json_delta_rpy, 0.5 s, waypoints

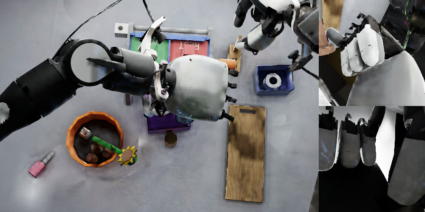R 615 -94 105, -18 81 -56, -98 -14 11, 31, tips 44 101 68, 46 45 74, 27 74 5, 40 74 -9, 51 73 -27. L 434 1 179, -41 -1 -91, 4 -100 0, 17, tips 36 -94 68, 35 -50 69, 12 -75 5, 24 -76 -10, 38 -78 -26. Camera 229 24 890, 27 3 -96, 11 -99 0

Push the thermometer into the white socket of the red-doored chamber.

{"right": {"position": {"x": -0.1, "y": 0.1, "z": 0.0}, "grip": 0.28, "thumb": {"thumb_x": 0.0, "thumb_y": 0.1, "thumb_z": 0.0}, "index": {"index_x": 0.0, "index_y": -0.7, "index_z": 0.2}, "ring": {"ring_x": 0.0, "ring_y": 0.0, "ring_z": -0.1}}, "left": {"position": {"x": 4.4, "y": 0.7, "z": -4.3}, "rotation": {"roll": 0.3, "pitch": 0.2, "yaw": 0.0}, "grip": 0.00, "thumb": {"thumb_x": 0.0, "thumb_y": -0.1, "thumb_z": 0.0}}}
